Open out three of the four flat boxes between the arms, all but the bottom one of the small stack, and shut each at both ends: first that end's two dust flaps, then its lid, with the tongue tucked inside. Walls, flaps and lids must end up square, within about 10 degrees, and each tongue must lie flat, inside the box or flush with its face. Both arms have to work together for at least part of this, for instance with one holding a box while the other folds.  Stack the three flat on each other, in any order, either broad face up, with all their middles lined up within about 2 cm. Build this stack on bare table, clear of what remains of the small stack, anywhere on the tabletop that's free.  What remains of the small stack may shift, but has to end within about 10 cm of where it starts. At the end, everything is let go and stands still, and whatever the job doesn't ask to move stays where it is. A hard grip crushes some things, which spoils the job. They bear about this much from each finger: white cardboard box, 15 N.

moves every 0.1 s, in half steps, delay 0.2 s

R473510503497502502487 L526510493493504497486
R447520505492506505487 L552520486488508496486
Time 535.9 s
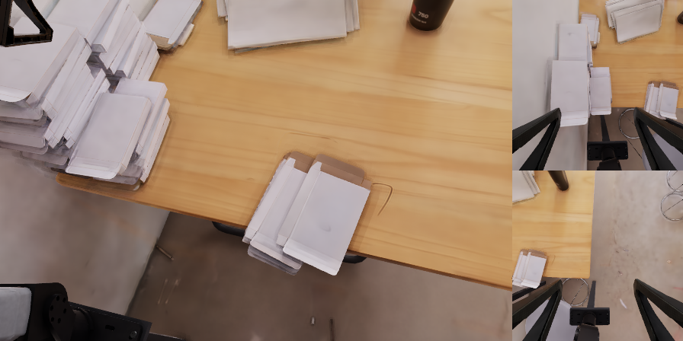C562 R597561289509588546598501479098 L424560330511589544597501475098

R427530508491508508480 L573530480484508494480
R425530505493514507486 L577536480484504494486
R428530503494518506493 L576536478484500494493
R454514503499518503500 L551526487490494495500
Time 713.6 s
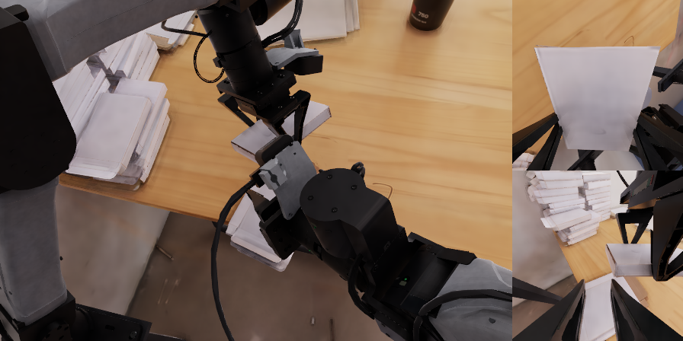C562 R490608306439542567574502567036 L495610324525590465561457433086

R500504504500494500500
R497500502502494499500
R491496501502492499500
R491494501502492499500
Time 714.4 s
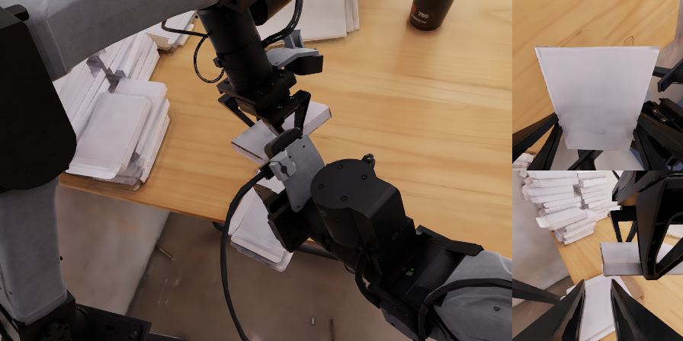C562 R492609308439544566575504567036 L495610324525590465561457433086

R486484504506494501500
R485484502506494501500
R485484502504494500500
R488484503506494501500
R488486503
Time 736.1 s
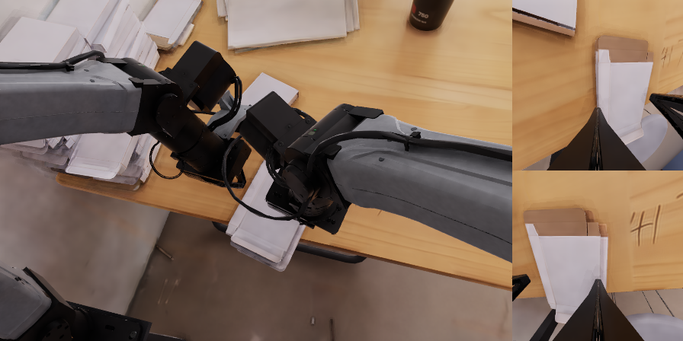C562 R506631303493598520588516455000 L479630314536593493582465455000

R517520482492500495500 L492526495494500506500
R516520480492500495500 L493524497494500506500
R516520480492500495500 L493524497494500506500
R517520482494500494500 L495518496
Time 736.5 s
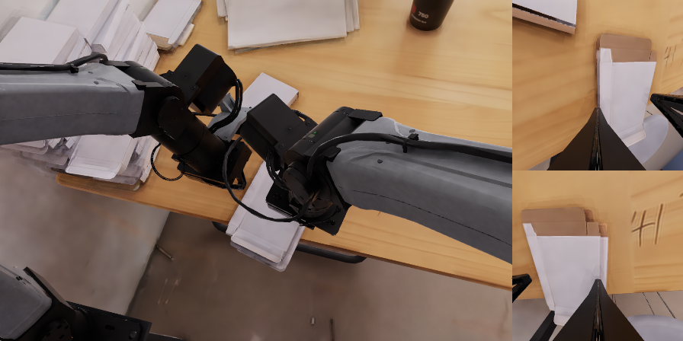C562 R506631303493598520588516455000 L479632314535593492582465455000

R514516484495500496500 L497508499
R508508490 L498504501
R504504495 L498504501
hold
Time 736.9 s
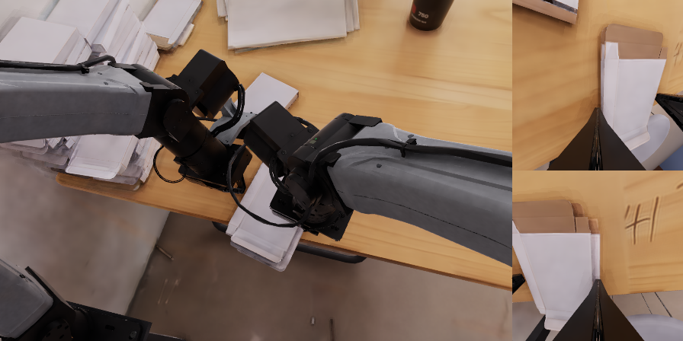C562 R508634301495598517588513455000 L478634313534594490583465456000

hold
hold
hold
R493498504 L498502501
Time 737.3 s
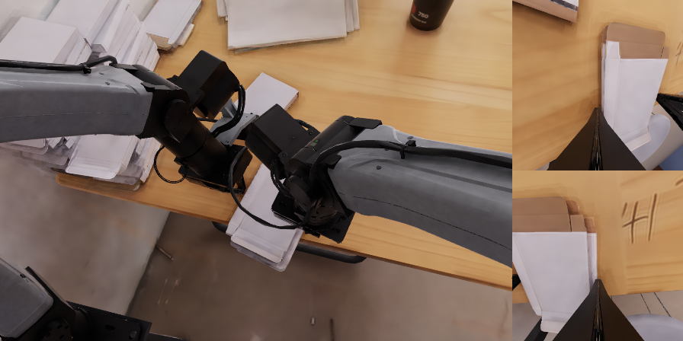C562 R508634301495598517588512455000 L478634313534594490583465456000

R488498507 L498504501
R480496510 L498504501
R474496514 L497504499
R467490519
R467492519
R469492518
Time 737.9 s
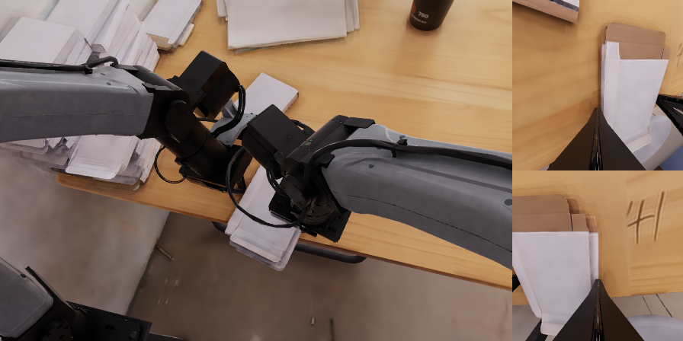C562 R507635301495598517588512455000 L478635313534594490583466456000

R468492520
R470492519
R470492517 L503498498
R470490517 L505496497
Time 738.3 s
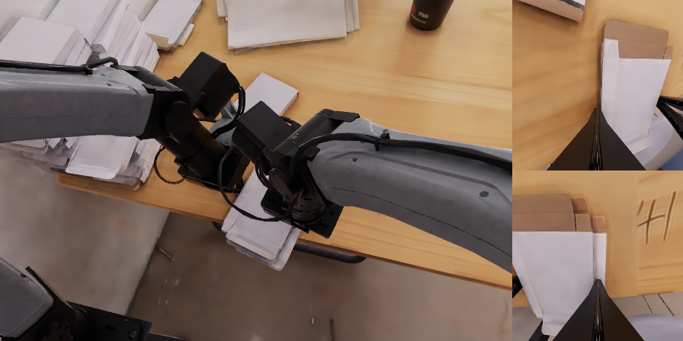C562 R505635302497599515588510454000 L478635314532594491584468456000

R470486517503500505500 L507496496
R470482517503500505500 L507496496
R470478517504498507500 L507498496
R470474517505498508500 L507496496
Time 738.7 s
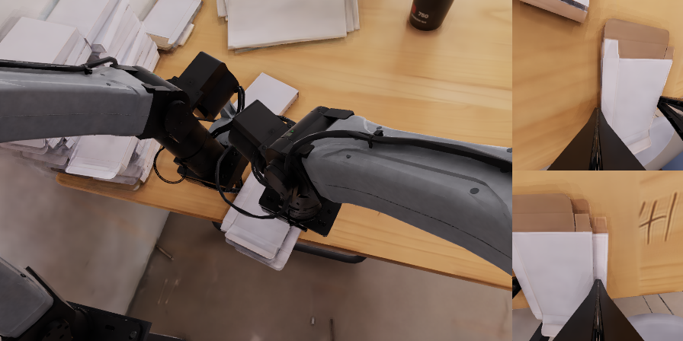C562 R505635303498599515588508454000 L477635314532595492584468456000

R469470515505498508500 L507496496
R469468518505498508500 L507498496
R467468519506498510500 L503498498
R465470520508498509500
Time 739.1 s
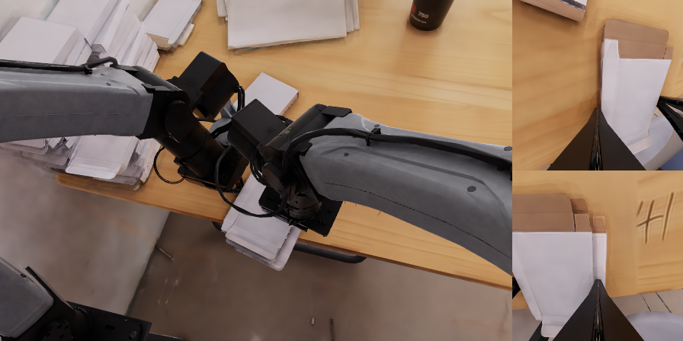C562 R505635302500599514588507454000 L478635314532594491584467457000

R467472519508498509500
R465472520509498511500
R465474520507498512500
R467474519507498512500
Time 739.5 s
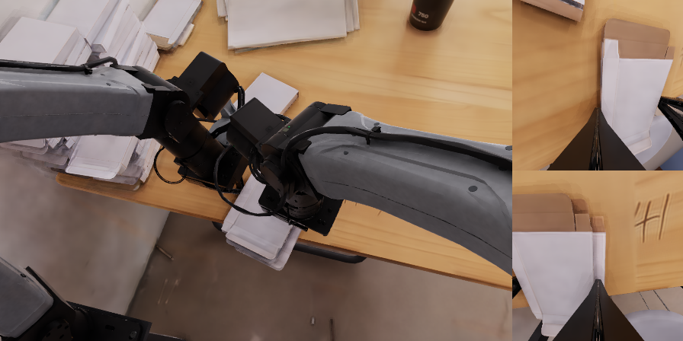C562 R505634302500599513589506454000 L478635314533594491584467457000

R469476518506498510500 L503498498
R473480513505500508500 L506498494
R478486509504500507500 L509498492
R480490506503500508500 L511496491497504495500
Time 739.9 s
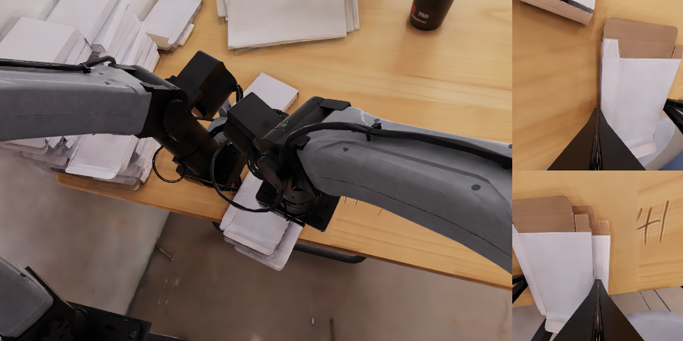C562 R504632304499599516588508454000 L477635315531595492585469457000

R480492506503498508500 L512496490497504495500
R480492506503498508500 L512496490497504495500
R480492506503498508500 L512496490497502495500
R482494505503498508500 L512496490497502495500
R482494505503498508500 L511496491497502495500
R482494505503498508500 L511496491497502495500
R482494505503498508500 L512496490497502495500
R482494505503498508500 L512496490497502495500
R482494505503498508500 L512496490497502495500
R482494505503498508500 L511496491497502495500
R475500506503498508500 L512496490497502495500
R472508508503498508500 L512496490497502495500
R470512509503498508500 L511496491497502495500
R470514509501500509500 L512496490497502495500
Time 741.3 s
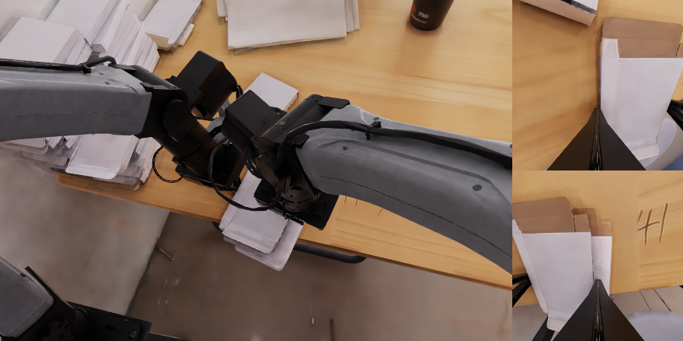C562 R504632304500599516588508454000 L476635315531595492585469457000

R469502510502500511500 L512496490497502495500
R467492511503498512500 L512496490497502495500
R467484511505498511500 L511496491497502495500
R469480510505498511500 L511496491497502495500
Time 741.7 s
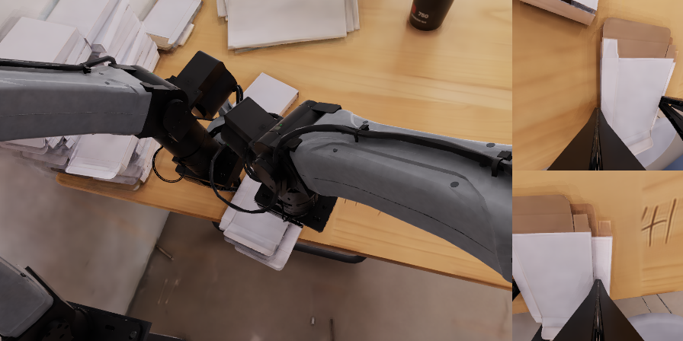C562 R504635304502599515589505454000 L476635315531595492585469457000

R467476511506498513500 L512496490497502495500
R467474511506498513500 L512496490497502495500
R467472511506498513500 L511496491497502495500
R467472511504498514500 L511496491497502495500
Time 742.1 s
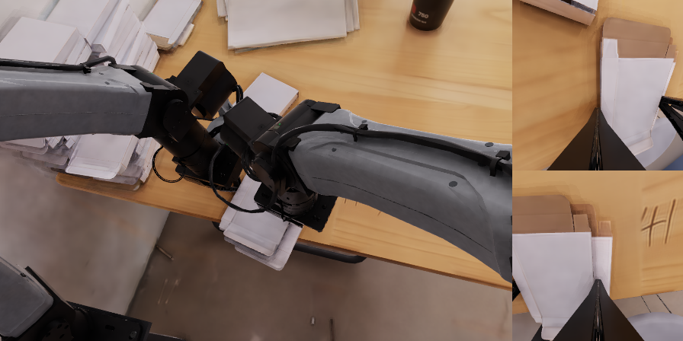C562 R504635304502599514589505454000 L476635315531595492585469457000

R467474511504498514500 L511496491497502495500
R467476511506498513500 L512496490497502495500
R469484510506498513500 L512496490497502495500
R469488510506498513500 L511496491497502495500
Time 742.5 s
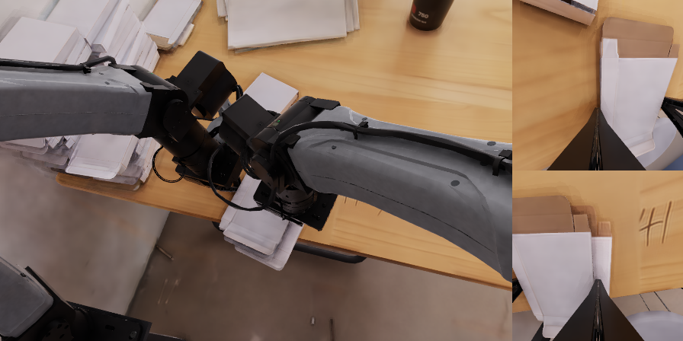C562 R504634304502599514589504454000 L476635315531595492585469457000

R469490510504498514500 L511496491497502495500
R469490510504498514500 L512496490497502495500
R469488510504498514500 L512496490497502495500
R469488510504498514500 L512496490497502495500
R469488510504498514500 L512496490497502495500
R469488510504498514500 L511496491497502495500
R469488510504498514500 L511496491497502495500
R469488510504498514500 L512496490497502495500
R469488510504498514500 L512496490497502495500
R469488510504498514500 L512496490497502495500
R469488510504498514500 L512496490497502495500
R469488510504498514500 L511496491497502495500
R469488510504498514500 L511496491497502495500
R469486510504498514500 L512496490497502495500
R466482510504498514500 L514496489497502495500
R467480511504498514500 L514496489497502495500
R467478511506498513500 L514496489497502495500
R467476511506498513500 L516496488497502495500
R467476511505498516500 L516496488497502495500
R467478511505498516500 L516496488497502495500
R466478510505498516500 L516496488497502495500
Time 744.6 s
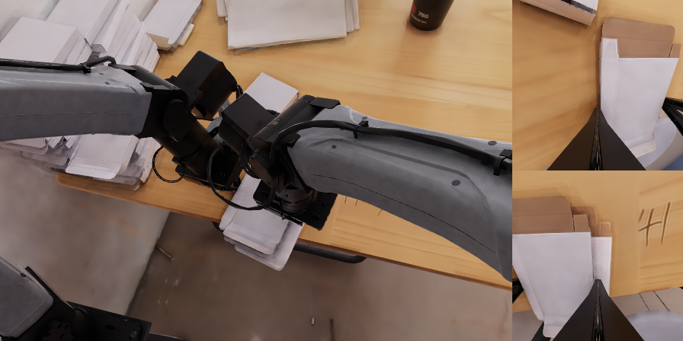C562 R504633304503599514589504454000 L476635315531595492585469457000

R466478510504498514500 L516496488497502495500
R466478510504498514500 L516496488497502495500
R466478510505498516500 L516496488497502495500
R466480510505498516500 L516496488497502495500
R468480509505498516500 L516496488497502495500
R468480509505498516500 L516496488497502495500
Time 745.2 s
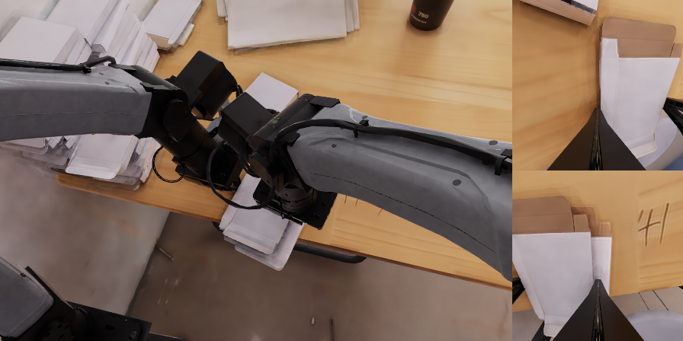C562 R504633304503599514589504454000 L476635315531595492585469457000

R468480509505498516500 L516496488497502495500
R468480509505498516500 L516496488497502495500
R468480509505498516500 L516496488497502495500
R468480509504498514500 L516496488497502495500
R468480509505498516500 L516496488497502495500
R466480510505498516500 L516496488497502495500
R468480509505498516500 L516496488497502495500
R468480509505498516500 L516496488497502495500
R468480509505498516500 L516496488497502495500
R478490507505498516500 L509496492497502495500
R486496504505498516500 L507496496497502495500
R492502503504498514500 L503496498497502495500
R500498496503498512500 L501496497496504493500
R506494491502498511500 L498494497496504493500
R511492488499498510500 L496496498497504495500
R513492487498498508500 L493496500
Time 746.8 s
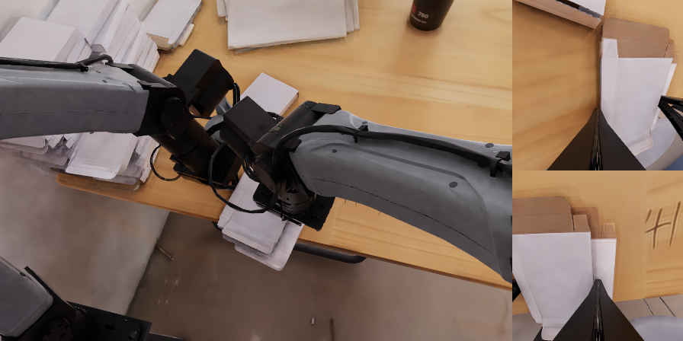C562 R503635305500599517588508454000 L476635316531595493585469457000

R513492487497498507500 L487498501
R515492486497498507500 L482498505
R515492486496498505500 L484498505
R518492487 L486500504
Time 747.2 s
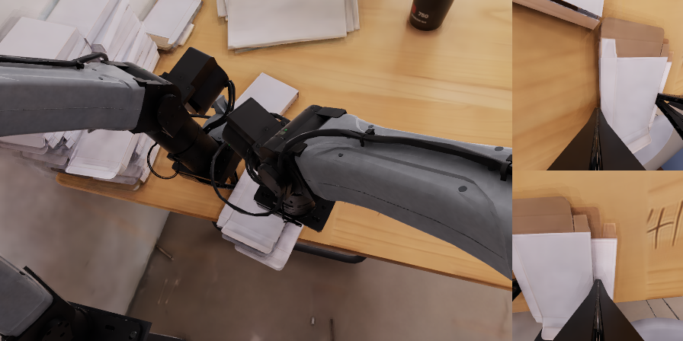C562 R503635305498598518588510454000 L475635316534594491583465456000

R519492488 L486500504
R519492488 L486500504
R519492488 L486500504
R519492488 L486500504
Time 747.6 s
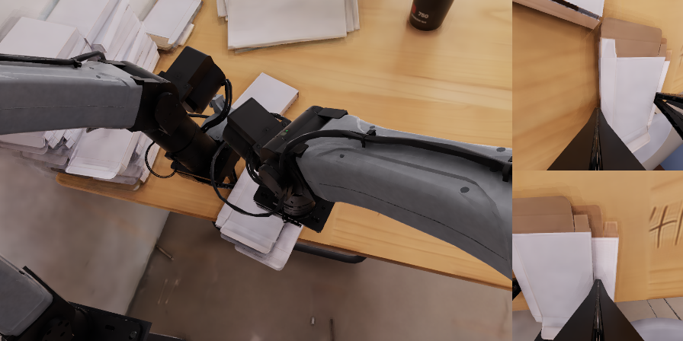C562 R502635305497598518588511454000 L475635316535593490582464455000

R517494489 L485502507502496506500
R516496495 L485502510503496505500
R515500498 L488502510504498507500
R514506500 L489502509504498507500
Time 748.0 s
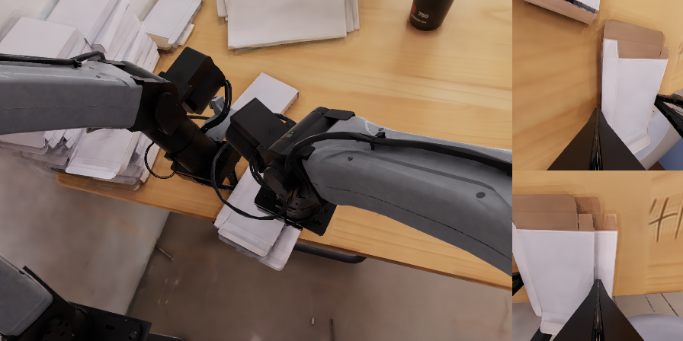C562 R502633303494598517589513455000 L475635315536593488582463456000

R513508499 L489502509504498507500
R511506498 L490502511505498504500
R509504499 L492500510505498504500
R506502501 L494500506
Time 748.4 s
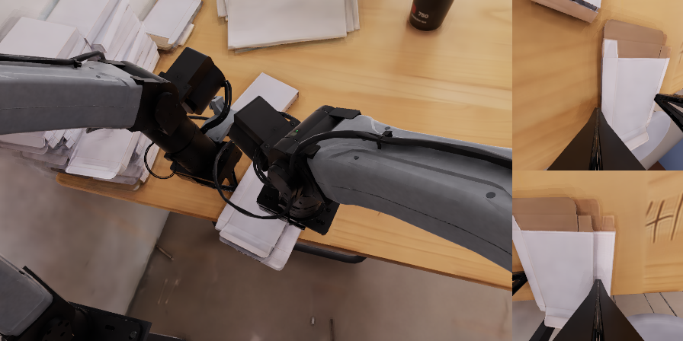C562 R503633303494598516589513456000 L475635315535593488582464456000

R506502501 L498500504
R506502501
R504502500
R504502500
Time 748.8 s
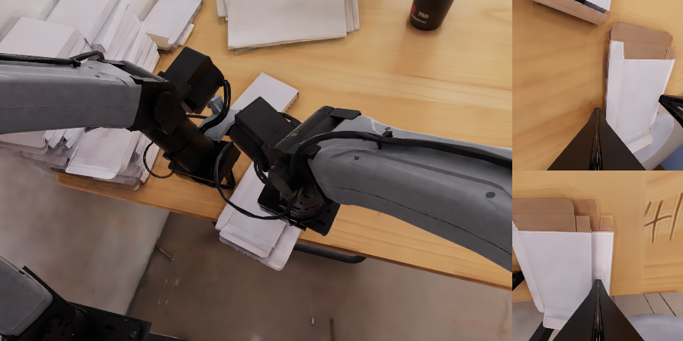C562 R503633303494598517589513456000 L474635316533594490583466456000

hold
hold
hold
hold
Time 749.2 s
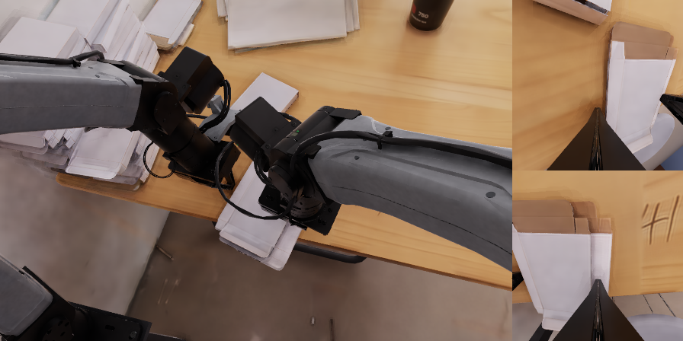C562 R504633303495598517589512455000 L474635316533594490583466456000

R496502500 L500496500
R490502504 L500496500
R485502507 L500496500
R480502510
R472500515
R469504518
R469508518
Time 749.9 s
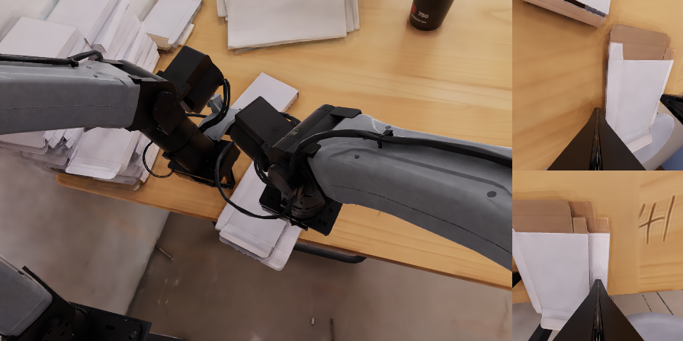C562 R504632303495599516589512455000 L474635316533594490583466456000

R470512517
R467510516
R466510514
R469508510
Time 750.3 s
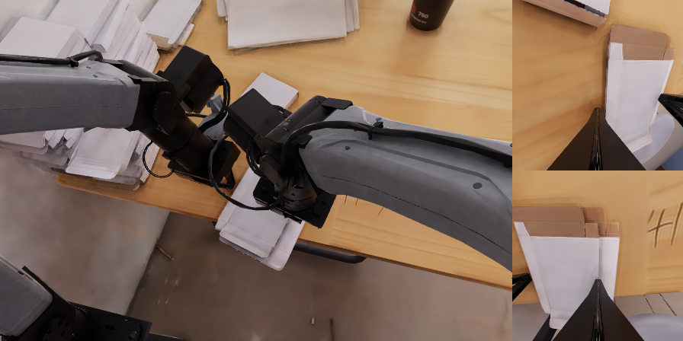C562 R502632305495599517589512455000 L474635316533594490583466456000

R472506508
R474504504
R476502503
R476502503
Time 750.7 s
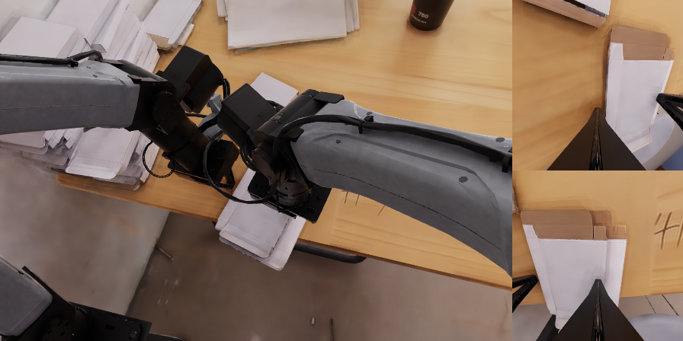C562 R500632307495599517589512455000 L474635316534594490583466456000

R476502503
R476502503
R478504502
R479506501
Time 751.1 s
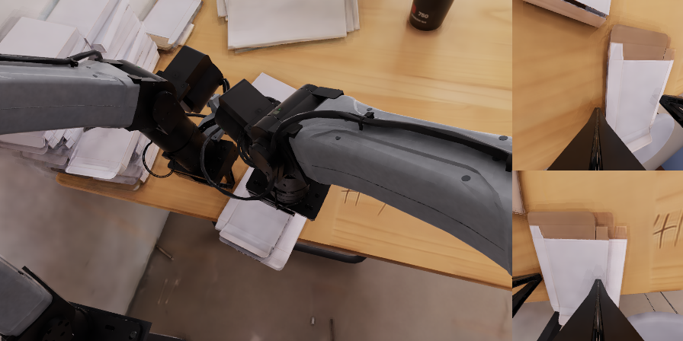C562 R500630307495599517589512455000 L474635316534594490583466456000

R478506502
R478508502
R478508502
R478508502
R484508501
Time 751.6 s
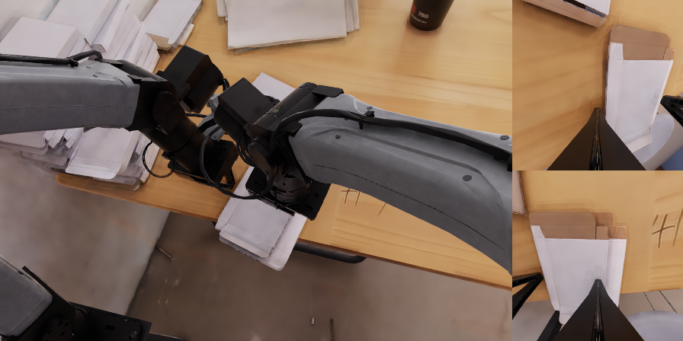C562 R500630307496599517589512455000 L474635316534594490583466456000

R491506501
R497504502
hold
hold
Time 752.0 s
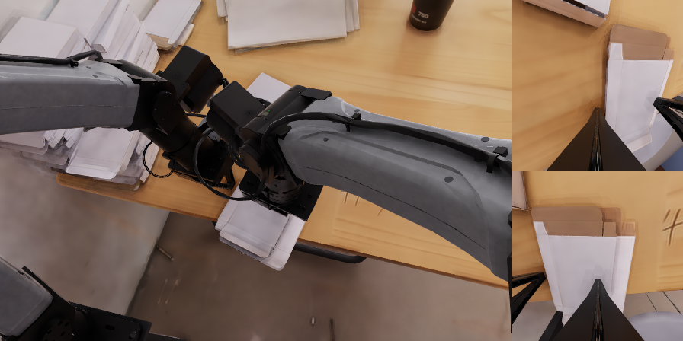C562 R498631307495599516589512455000 L474635316534594490583466456000

hold
R514500491 L498500501
R526500486 L495500503
R532500480 L495500503
R537494479
R536488482
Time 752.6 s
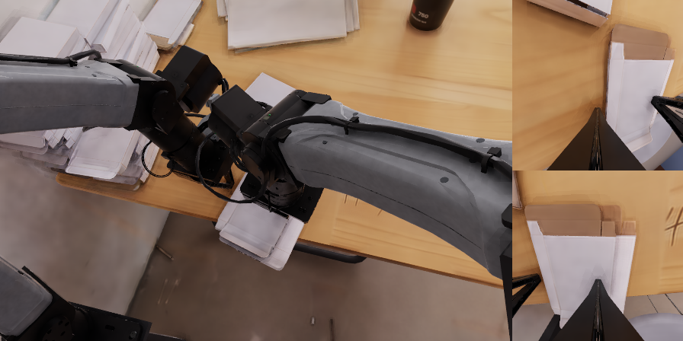C562 R498633306496599516588511455000 L473635316534594490583466456000

R533488484
R533490484
R529490489
R526496493
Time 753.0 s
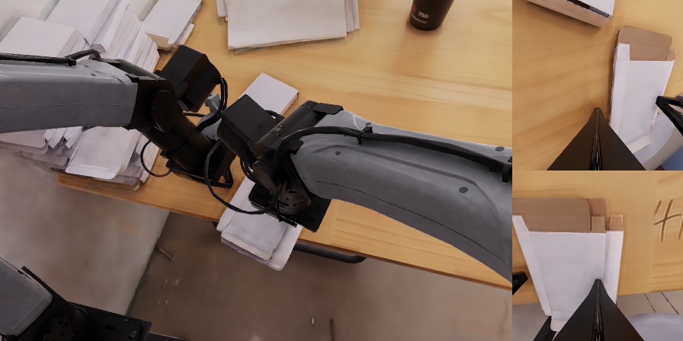C562 R501633304496599516588511455000 L473635316534594490583466456000

R523502495
R521504496
R521506496
R521508496
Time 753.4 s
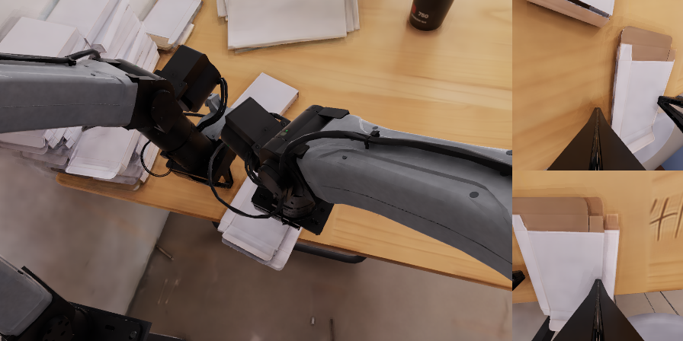C562 R502633303495598517588512455000 L473635316534594490583466456000

R521508496
R521506496
R521506496
R521506496
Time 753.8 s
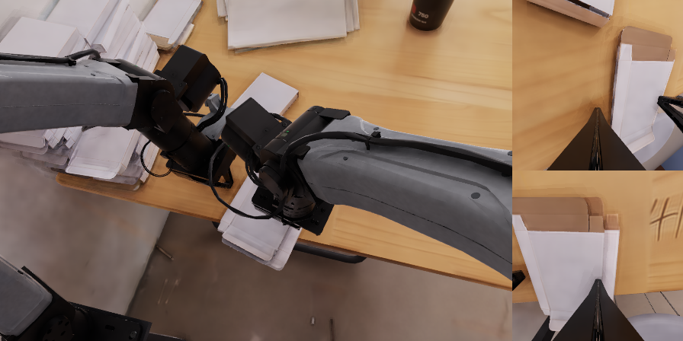C562 R502633303495598517588512455000 L473635316534594490583466456000

R521508496
R520506494
R516506495
R511506495
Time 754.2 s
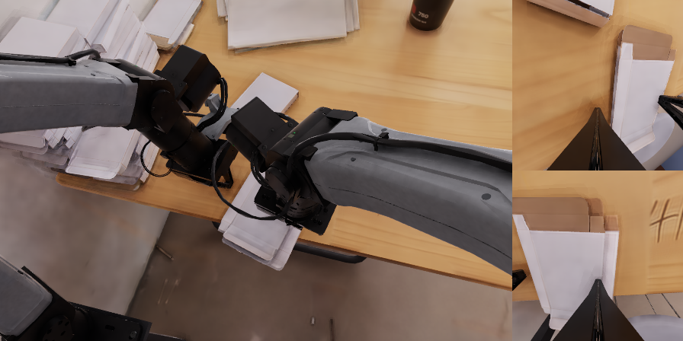C562 R502633303493598517588514456000 L473635316534594490583466456000

R508506495
R507506496
R505506497
R503506498
